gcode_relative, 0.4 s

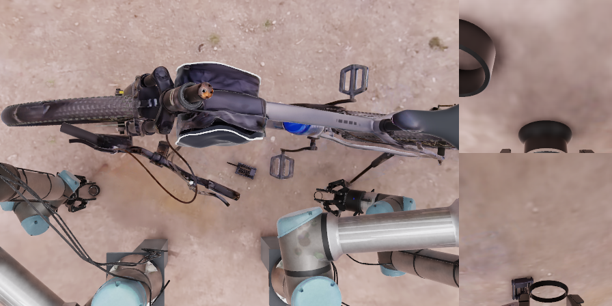R 217 -378 173, 11 72 -68, -95 27 13, 32. L 238 469 33, 5 -68 -73, 100 1 6, 56. Camera 299 21 1610, 5 -5 -100, -1 -100 5

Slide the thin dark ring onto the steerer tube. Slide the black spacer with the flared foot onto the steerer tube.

T1 G91 G1 X0.0 Y0.0 Z0.0 A0.0 B0.0 C0.0 S0.0
T2 G91 G1 X0.0 Y-0.1 Z0.4 A-0.1 B-0.1 C0.0 S3.6
